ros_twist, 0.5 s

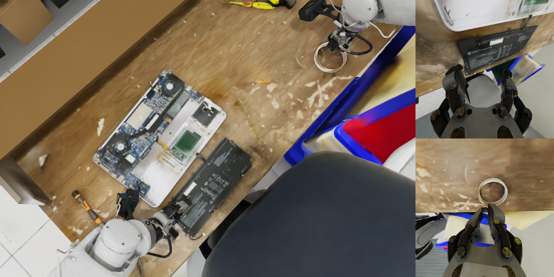R 283 -552 95, 0 -1 -100, 1 -100 1, 10. L 255 68 61, -13 -52 -84, 18 -85 50, 79. Camera 206 14 1002, 15 -15 -98, -70 -71 0

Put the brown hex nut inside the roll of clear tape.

right_twist: {linear: {x: -0.006, y: -0.034, z: -0.056}, angular: {x: 0.00, y: 0.00, z: 0.00}}
right_gripper: {position: 0.000}
left_twist: {linear: {x: 0.000, y: 0.000, z: 0.000}, angular: {x: 0.00, y: 0.00, z: 0.00}}
left_gripper: {position: 0.080}
